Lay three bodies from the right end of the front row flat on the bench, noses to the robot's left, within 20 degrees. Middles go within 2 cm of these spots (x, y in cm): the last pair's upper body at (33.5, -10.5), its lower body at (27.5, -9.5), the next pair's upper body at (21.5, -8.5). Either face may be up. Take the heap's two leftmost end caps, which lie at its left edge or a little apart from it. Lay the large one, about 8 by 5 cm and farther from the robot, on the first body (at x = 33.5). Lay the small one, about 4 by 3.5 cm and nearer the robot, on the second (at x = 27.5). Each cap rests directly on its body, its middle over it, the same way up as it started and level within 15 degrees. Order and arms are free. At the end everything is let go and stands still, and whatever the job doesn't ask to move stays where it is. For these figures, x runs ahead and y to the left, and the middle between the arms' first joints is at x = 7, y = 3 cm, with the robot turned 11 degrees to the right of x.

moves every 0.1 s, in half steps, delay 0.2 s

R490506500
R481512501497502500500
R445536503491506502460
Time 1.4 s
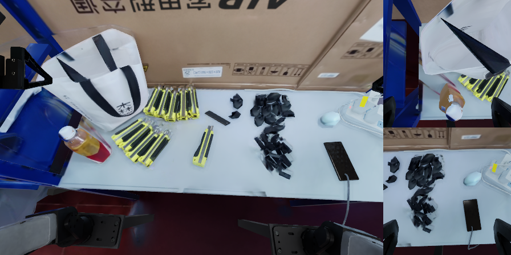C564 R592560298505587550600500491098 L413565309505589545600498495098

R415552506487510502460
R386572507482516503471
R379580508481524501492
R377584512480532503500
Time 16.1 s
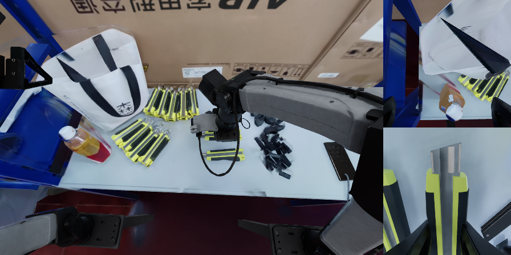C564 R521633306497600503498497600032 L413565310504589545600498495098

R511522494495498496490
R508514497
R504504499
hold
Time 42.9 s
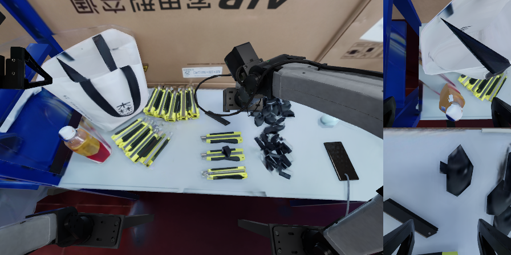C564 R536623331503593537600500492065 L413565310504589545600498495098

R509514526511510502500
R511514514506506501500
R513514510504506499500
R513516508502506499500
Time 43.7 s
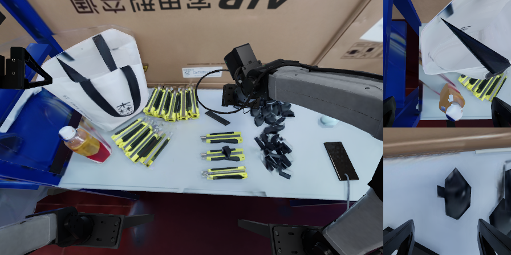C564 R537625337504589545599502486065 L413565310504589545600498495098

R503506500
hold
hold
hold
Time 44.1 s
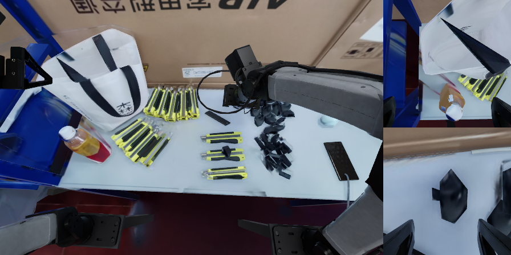C564 R538626338506589545599502484065 L413565310504589545600498495098

R502502506
R505506514
R509516526
R510520537
R504520539
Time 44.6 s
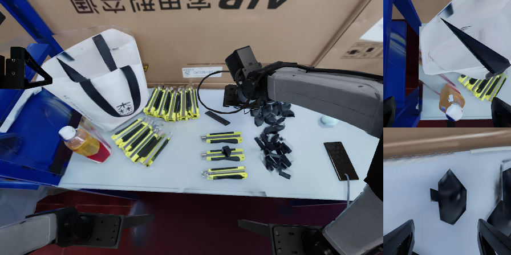C564 R539628338507590544599501483065 L413565310504589545600498495098

R499520538507494502500
R491518529507494502500
R488518521505494504500
R490516513504494502500
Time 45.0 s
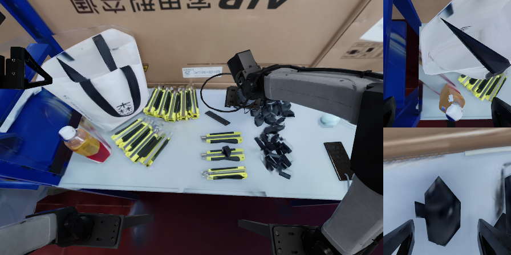C564 R542634342509590543598500481065 L413565310504589545600498495098

R492514509502494503500
R494508505501494502500
R494506502
R494502502
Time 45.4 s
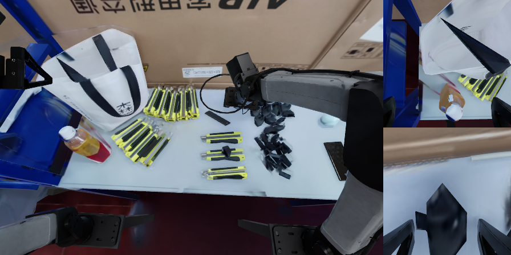C564 R541637344508589545598501482065 L413565310504589545600498495098

R494502499
R494502499
R494502499
R494502499
R494502499
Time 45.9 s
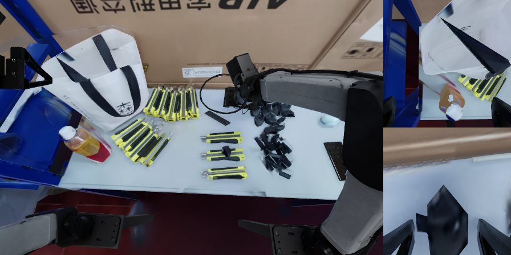C564 R541637344508589545598501482065 L413565310504589545600498495098

R497502500
hold
hold
hold
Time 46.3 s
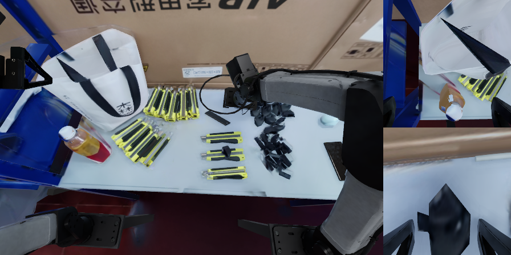C564 R540637344506589545599501484065 L413565310504589545600498495098

hold
hold
R500500500500500500460
R500500500500500500460
R500500500500500500460
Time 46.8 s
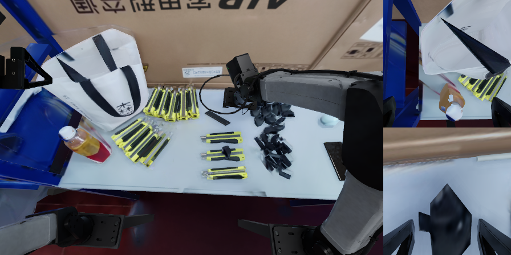C564 R540637344506589545599501484057 L413565310504589545600498495098

R500500500500500500460
R500500500500500500460
R500500500500500500460
R498470504
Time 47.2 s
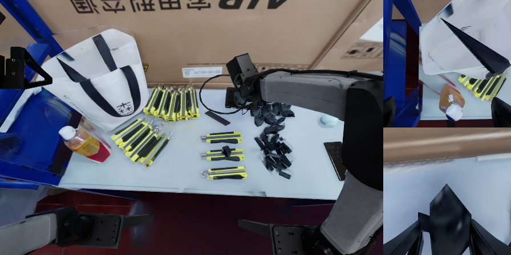C564 R540637344506589545599501484048 L413565310504589545600498495098

R497440510
R492422503500496500490
R489410498503494500490
R471424454503470500490
R448430419504446502490
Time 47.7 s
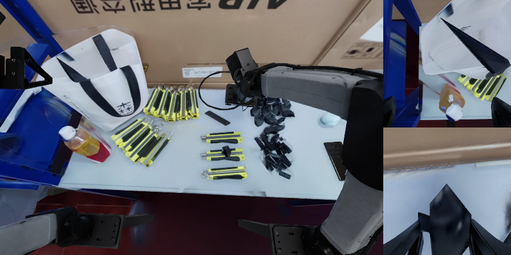C564 R540634345506590544599501485048 L413565310504589545600498495098

R422444378504418502490
R394456357505398504490
R386466356506390505490
R387468365509392506490
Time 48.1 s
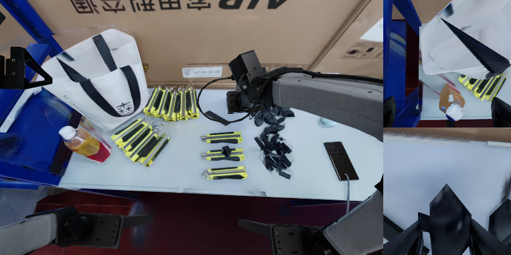C564 R535628331496591542600500509048 L413565310504589545600498495098

R413480403510416507490
R437496432510438507490
R462510466509464508490
R477516482508478507490
